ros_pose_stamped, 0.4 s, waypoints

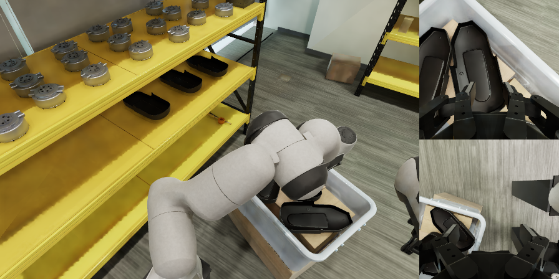R 330 -254 301, -2 2 -100, -100 4 2, 85. L 689 22 23, 34 13 -93, 40 -91 2, 40. Camera -202 -15 959, 57 40 -72, 58 -82 -1
right_pose: {position: {x: 0.3297, y: -0.2536, z: 0.3009}, orientation: {x: 0.694, y: -0.720, z: -0.014, w: 0.003}}
right_gripper: {position: 0.0849}
left_pose: {position: {x: 0.6887, y: 0.0225, z: 0.0226}, orientation: {x: -0.961, y: -0.205, z: -0.183, w: 0.028}}
left_gripper: {position: 0.0402}

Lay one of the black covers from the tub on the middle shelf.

left_pose: {position: {x: 0.7358, y: -0.0035, z: -0.0143}, orientation: {x: -0.921, y: -0.318, z: -0.211, w: 0.076}}
left_gripper: {position: 0.0341}
